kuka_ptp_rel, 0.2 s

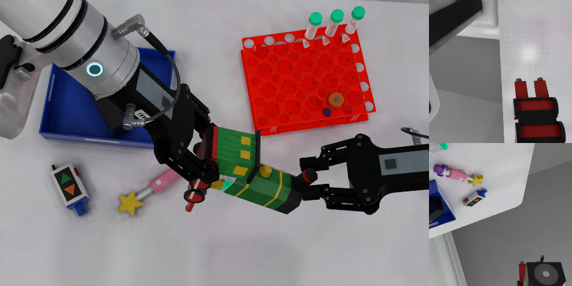R joints 84 59 -49 79 58 89 45, 296 -77 339, -5 96 -27, -93 6 36, 30. L joints -118 -77 73 -44 123 104 93, 319 38 373, -32 -58 -75, 93 -6 -36, 48. Camera 172 31 932, 27 0 -96, 0 -100 0

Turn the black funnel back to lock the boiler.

R: PTP_REL {A1 0.11, A2 0.24, A3 0.04, A4 0.30, A5 0.19, A6 -0.34, A7 -0.23}
R: GRIP(0.0)
L: GRIP(3.9)
